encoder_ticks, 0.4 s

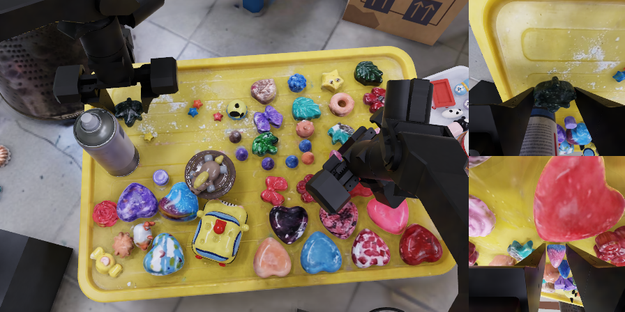R joints 6 96 51 -28 -16 129, 323 -226 15, 25 30 -92, -86 51 -6, 24. L joints -24 121 94 -74 10 -43, 313 139 41, -24 -8 -97, 34 -94 0, 47. Camera 70 -109 679, 31 8 -95, 24 -97 0
2122,3135,2624,1729,1870,3516,24,1776,3426,3117,1208,2161,1559,47

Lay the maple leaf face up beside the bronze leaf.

2122,3136,2624,1729,1870,3516,33,1778,3424,3129,1194,2161,1558,40
